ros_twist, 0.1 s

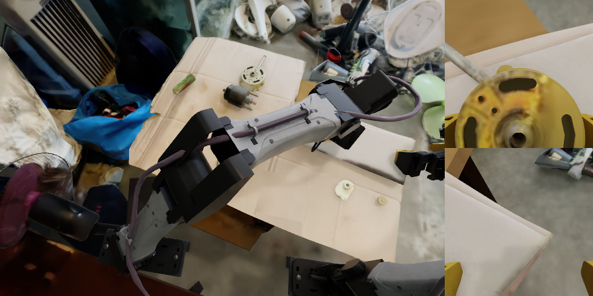R 333 -429 26, 68 30 -67, 32 -94 -10, 93. L 369 -202 60, 43 -26 -86, -52 -85 -1, 78. Camera 61 0 601, 36 11 -93, 14 -99 -6

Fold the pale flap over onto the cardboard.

right_twist: {linear: {x: 0.000, y: 0.000, z: 0.000}, angular: {x: 0.00, y: 0.00, z: 0.00}}
right_gripper: {position: 0.094}
left_twist: {linear: {x: -0.001, y: 0.002, z: -0.031}, angular: {x: 0.04, y: 0.00, z: 0.00}}
left_gripper: {position: 0.067}
